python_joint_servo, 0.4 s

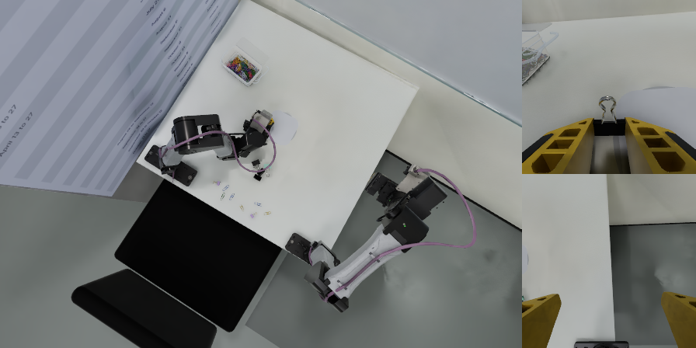R joints -13 77 98 -83 -7 -11, 277 -354 305, 47 1 -88, 0 -100 -1, 94. L joints -47 117 31 55 -43 -20, 347 105 14, 93 1 -37, 0 -100 -2, 27. Camera 16 -75 1213, 11 7 -99, 53 -85 0
right.servo_j([-0.223, 1.352, 1.707, -1.448, -0.115, -0.192])
right.gripper.move(0.094)
left.servo_j([-0.820, 2.039, 0.549, 0.963, -0.752, -0.356])
left.gripper.move(0.027)

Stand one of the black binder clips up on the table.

left.servo_j([-0.819, 2.045, 0.557, 0.971, -0.752, -0.351])
left.gripper.move(0.023)
